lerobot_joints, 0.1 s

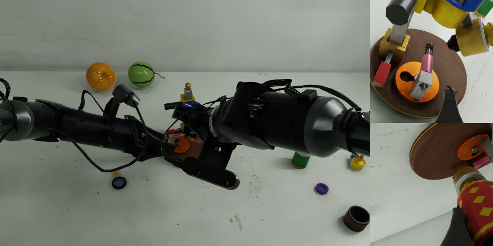R joints 40 112 -81 -38 30 -97, 433 -19 132, 66 16 -73, 14 93 33, 40. L joints -6 127 -83 -80 59 101, 451 60 78, 19 -87 -46, -86 -37 35, 52. Camera 18 28 527, 74 -2 -67, -1 -100 1
{"right_j1.pos": 39.8, "right_j2.pos": 112.3, "right_j3.pos": -81.3, "right_j4.pos": -37.5, "right_j5.pos": 30.0, "right_j6.pos": -97.3, "right_grip.pos": 41, "left_j1.pos": -6.1, "left_j2.pos": 127.1, "left_j3.pos": -82.8, "left_j4.pos": -79.7, "left_j5.pos": 58.6, "left_j6.pos": 100.7, "left_grip.pos": 53}

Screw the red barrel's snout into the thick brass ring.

{"right_j1.pos": 39.6, "right_j2.pos": 112.6, "right_j3.pos": -81.5, "right_j4.pos": -37.6, "right_j5.pos": 29.8, "right_j6.pos": -96.7, "right_grip.pos": 0, "left_j1.pos": -6.1, "left_j2.pos": 127.1, "left_j3.pos": -82.8, "left_j4.pos": -79.7, "left_j5.pos": 58.6, "left_j6.pos": 100.7, "left_grip.pos": 52}
